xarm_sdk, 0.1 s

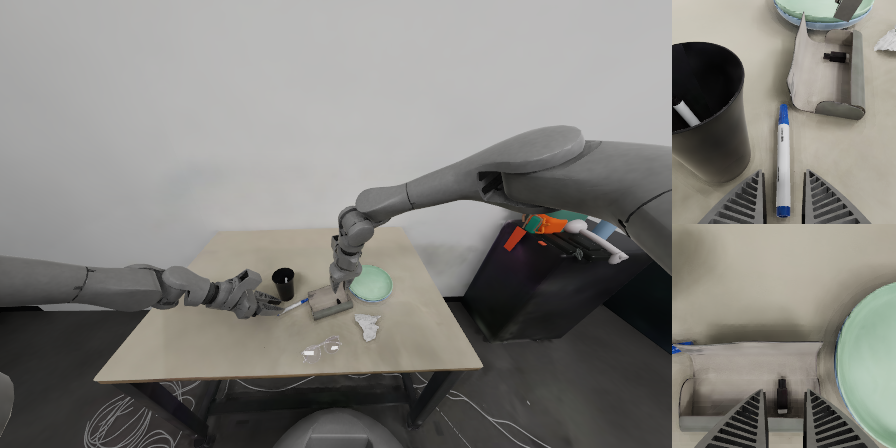R 532 4 91, 21 9 -97, 36 -93 0, 31. L 483 226 47, 36 -56 -74, -84 -54 0, 31. Base. Camera 49 24 676, 85 0 -53, 1 -100 1
right.set_servo_cartesian([532.5, 4.0, 90.8, -179.8, -13.2, 21.0])
right.set_gripper_position(217)
left.set_servo_cartesian([483.5, 225.8, 47.1, -179.7, -41.9, -57.6])
left.set_gripper_position(218)
base.move(0.0, 0.0, 0.0)

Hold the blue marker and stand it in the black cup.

right.set_servo_cartesian([532.5, 4.0, 90.6, -179.8, -13.2, 21.1])
right.set_gripper_position(225)
left.set_servo_cartesian([483.7, 233.2, 38.9, -179.3, -42.0, -57.9])
left.set_gripper_position(189)
base.move(-0.2, -0.1, 0.0)
